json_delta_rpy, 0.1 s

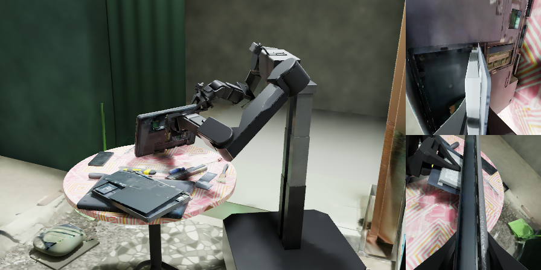R 359 -191 203, 78 24 -58, 46 -85 26, 32. L 486 -85 159, 43 -82 -36, -19 31 -93, 12. Camera 524 1844 819, -10 -93 -34, -99 11 0

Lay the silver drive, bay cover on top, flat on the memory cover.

{"right": {"position": {"x": 0.0, "y": 0.2, "z": -0.4}, "grip": 0.00}, "left": {"position": {"x": -1.2, "y": 2.5, "z": 2.0}, "grip": 0.06}}
